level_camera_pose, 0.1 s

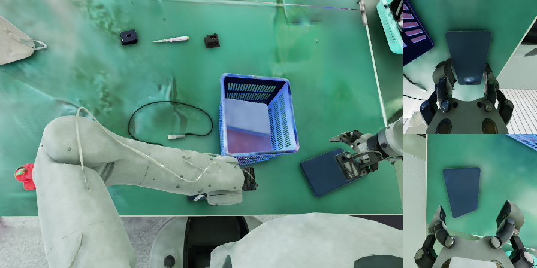R 492 743 139, -24 97 -10, -39 0 92, 119. L 109 843 54, 1 100 1, 7 1 -100, 66. Camera 853, 9 96 26, 100 -10 0
R623686285476597490461500592119 L527711263501600501507501400066

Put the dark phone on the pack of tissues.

R631695280476597490463501593119 L527711263501600500507500400024
